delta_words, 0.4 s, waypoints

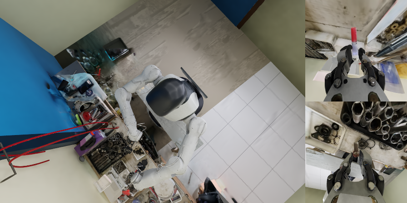R -183 1394 -111, -21 94 -28, -87 -4 49, 19. L -171 1391 -411, -29 95 -14, 75 14 -65, 16. Camera 1453, 0 99 17, 100 0 0

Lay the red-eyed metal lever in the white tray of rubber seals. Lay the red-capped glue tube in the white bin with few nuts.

R right 39 up 13 near 60 ccw 6 tipleft 1 close 16 L left 38 up 13 near 21 tipaway 6 ccw 22 tipleft 11 close 16
